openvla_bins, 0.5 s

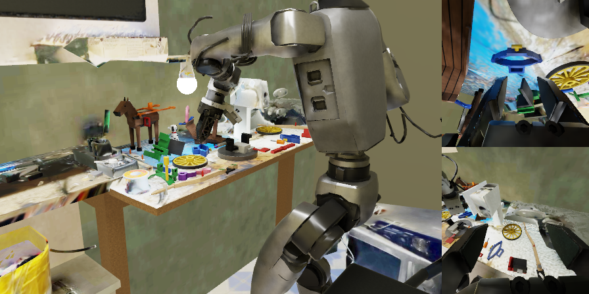R 294 -228 1096, -91 15 39, 35 -24 91, 82. L -55 -27 972, -35 92 19, 20 27 -94, 43. Camera 302, 0 -96 -29

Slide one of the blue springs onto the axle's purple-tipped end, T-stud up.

128 128 128 128 128 128 255 126 133 130 128 129 128 135
